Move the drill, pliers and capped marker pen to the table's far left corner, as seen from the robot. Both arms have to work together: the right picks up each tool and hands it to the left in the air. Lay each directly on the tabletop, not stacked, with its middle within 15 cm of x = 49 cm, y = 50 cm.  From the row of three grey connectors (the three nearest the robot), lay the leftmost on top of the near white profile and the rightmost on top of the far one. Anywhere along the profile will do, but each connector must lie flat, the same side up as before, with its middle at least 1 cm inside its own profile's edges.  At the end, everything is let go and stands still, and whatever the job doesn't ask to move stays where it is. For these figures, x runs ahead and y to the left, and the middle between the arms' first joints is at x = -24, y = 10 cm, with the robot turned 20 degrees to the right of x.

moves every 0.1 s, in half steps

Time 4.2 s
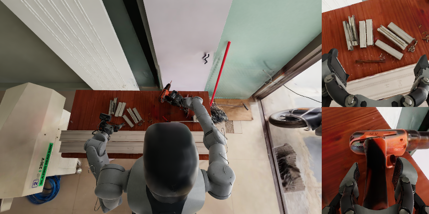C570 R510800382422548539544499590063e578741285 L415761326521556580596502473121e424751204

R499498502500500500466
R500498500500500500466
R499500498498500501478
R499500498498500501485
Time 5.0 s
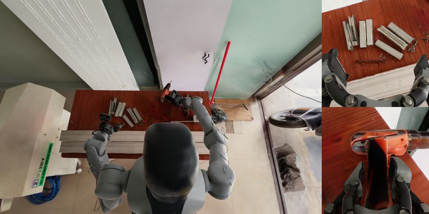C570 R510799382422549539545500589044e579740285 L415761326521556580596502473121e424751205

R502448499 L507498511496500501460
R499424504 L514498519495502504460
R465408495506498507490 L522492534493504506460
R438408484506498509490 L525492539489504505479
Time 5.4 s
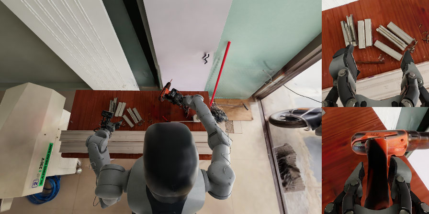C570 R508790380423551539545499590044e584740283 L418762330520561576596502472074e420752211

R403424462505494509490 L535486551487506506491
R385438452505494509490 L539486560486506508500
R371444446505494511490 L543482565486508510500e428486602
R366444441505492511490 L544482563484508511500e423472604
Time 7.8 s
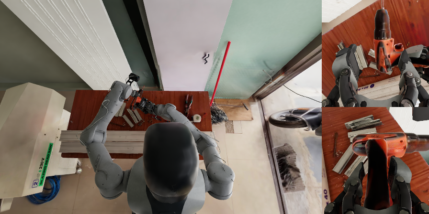C570 R455774355417545534538499592044e566748279 L448754374511592537590506457070e402716286

R492476502
R492476500502498506490
R492476500502498506490
R492476502
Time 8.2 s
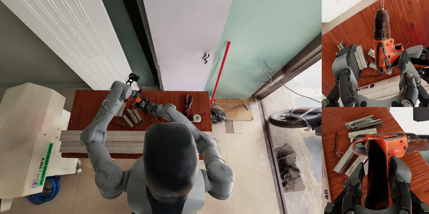C570 R455773355417545534538500593044e566748279 L448754374511592537590506457070e402716286

R493476504
R493476504
R493474504504500505490
R492474502504500505490
R492474502504500505490
R492476502504498505490
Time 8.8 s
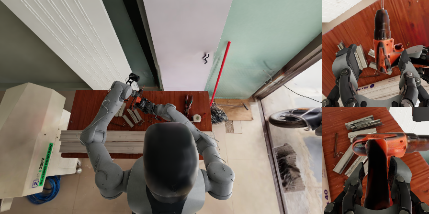C570 R455773355417545534538500592044e566748279 L448754374511592537590506457070e402716286

R492478502
R493476504
R493474504
R493474504
R492476502
R492476502
R492474502
R493474504
R492476502
R492476502
R492474502
R492474502
R492476502
R492476502
R492474502
R493474504
R493476504
R492476502
R492474502 L502524501495500497500
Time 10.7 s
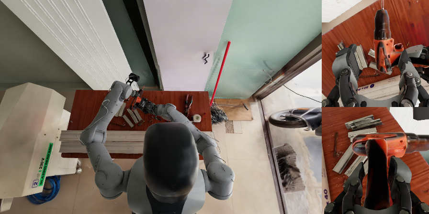C570 R455774355417545534538500593044e566748279 L448754374512592537590506457070e402716286

R492474502 L505548503492500492500
R492474502 L506568500489500489500
R492474502 L504574499489498489500e497502497
R492474502 L503564497494498493500e491496496
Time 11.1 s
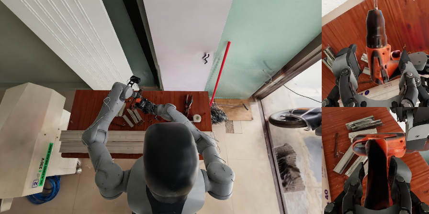C570 R455773355417544534538500593044e566748279 L450766375519593531590496457070e403718286

R495480504 L493550496
R497488503 L497540497
R498494501 L498544494
R498494501 L499528496498500501460
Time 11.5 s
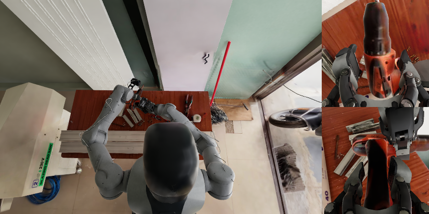C570 R455771356416543534538499593044e566748279 L449774374518593531591497458064e403719285

R498494501 L501512496498500501460e492488502
R498494501 L499494498500500500460e488478503
R498494501 L505484496499502498460
R498496501 L506486498499502498460
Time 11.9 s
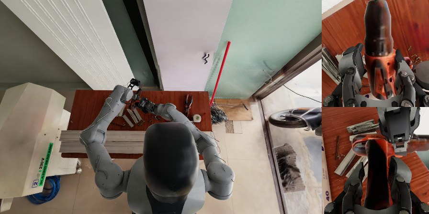C570 R454770355416542534537499593044e566748280 L448774374517594531591497458050e401717286

L508492498499502498460
L508496498
L508496498
L508496498
L508496498
L508496498
L508496498
R501502502500502500519 L508496498
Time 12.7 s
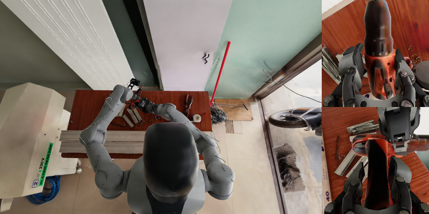C570 R454770356416541534537499593045e566748280 L448773374517594531591497458049e401717286

R501502502500502500519 L508496498
R502508499499500498515 L506496500
R508524498496500495500 L505492505
R508526498496500493500 L503492503
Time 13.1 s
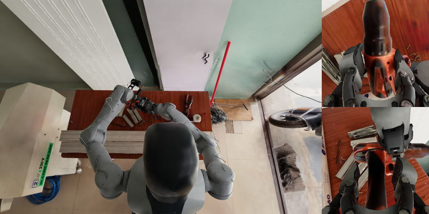C570 R453767356415539535537499593062e565748280 L449774373518594530590496457048e401717286

R508526498496500493500 L503492503
R508526498496500495500 L501492504
R507526496496500495500 L499494504
R507526496496502495500 L499494504
R517498495496502495500 L499494504
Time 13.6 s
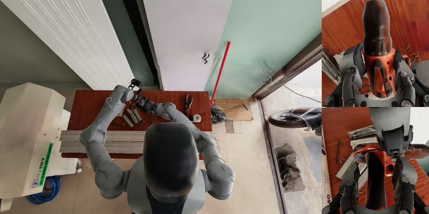C570 R453766356415540535537499593062e566748280 L450774373518594530590496457048e401717286

R526470491496500495500 L499494504
R551436497496506495510 L479494506
R570416499494512493510 L458494505
R602466516485528490507 L415494498502492499490e456478475
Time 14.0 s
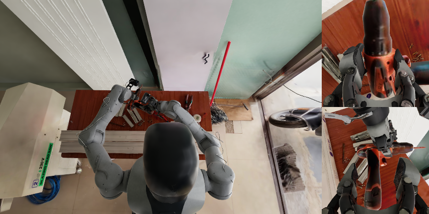C570 R463750356418542539543502590071e571747280 L445773374519593530590495457048e398716284

R622526531477542485500 L389492489501486502490e444476461
R632576535472548481500 L365488477501480504490
R629586533472548481500e525522462 L364486471502476501490
R627590532471548483500e518520466 L360494466501474502490
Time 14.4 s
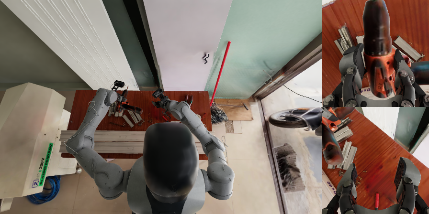C570 R488758364438556555571510570072e578749275 L419771369514593533595497470048e387711273

R624590528469548486500 L360498464501474502490
R626588530471548483500 L360504464502474501490
R628588529471548483500 L358508464502474501490
R628588527469548484500 L357512462501474502490
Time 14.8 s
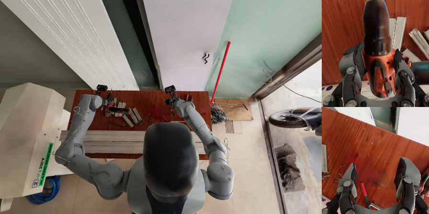C570 R511772371464571560591513539072e580750273 L392772362507593536599497487048e379707262

R628588527469548484500 L357512462501472502490
R628584529469548484500 L355514463501472502490
R628582529469548484500 L357516462501474502490e489498468
R626580528471548485500 L357520462501472502490e493504475
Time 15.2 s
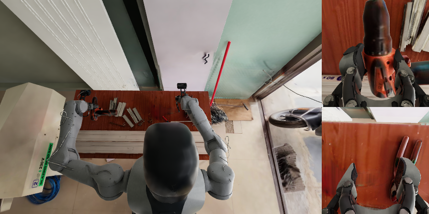C570 R536785378491584554600508504072e580747277 L365776355500593537600498505048e375705255

R623578527471548485500 L357522462501472502490
R600568518474540488500 L359528462501474502490
R578554512479530491500 L361530463501474502490
R543534499486516494500 L390538470501478502490
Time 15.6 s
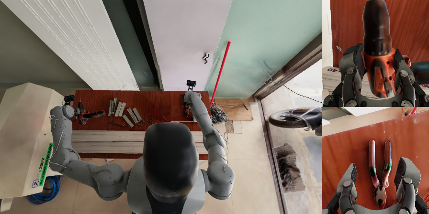C570 R553794383508590543598501479072e577743283 L338782348492593537597499522048e376707255

R520522490493506496500 L419544478501482502490
R507516488 L456542489502490499490
R507518488493500498500 L473540493
R507520488493500498500 L485538498
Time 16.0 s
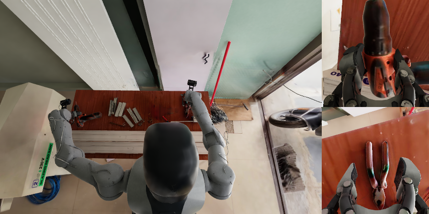C570 R554794384509590542597501477072e577742284 L330791345491592537596499528048e379711260

R506518486493500498500 L491540498
R506518486 L496540499
R506518486 L496538499
R507518488 L496520499
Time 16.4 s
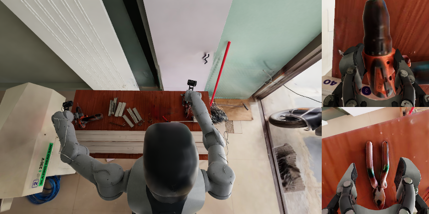C570 R554794384509590542597501478072e577742284 L329799345491592537596499528048e382714264

R508518485 L496504499
R506518486 L494496500
R506518486 L494496500
R508520485 L496496501
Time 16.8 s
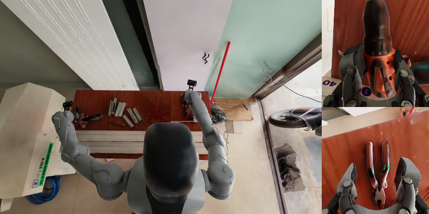C570 R554794384509590542597501478072e577742284 L329799345491592537596498528048e382714265

R508520485 L496498501
R508520485 L496498499
R508516490 L496496499
R505508495 L496496499
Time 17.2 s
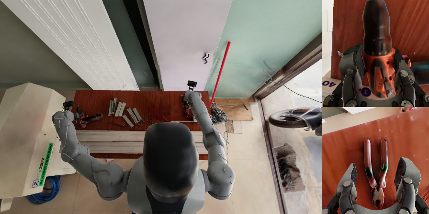C570 R555796383510591540597500477072e577742284 L330799346491592537596498528048e383714265

R503504497 L493498498
R501504498 L493498496
L495496497
L496496499
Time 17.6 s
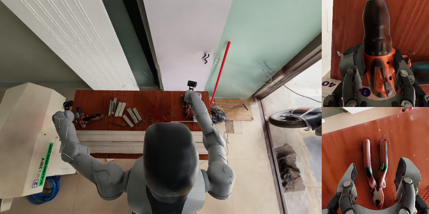C570 R555796382510591540597500477072e577742284 L330799346491592537596498528048e383714265

L493498496
L490498494
L493498496
L495498497
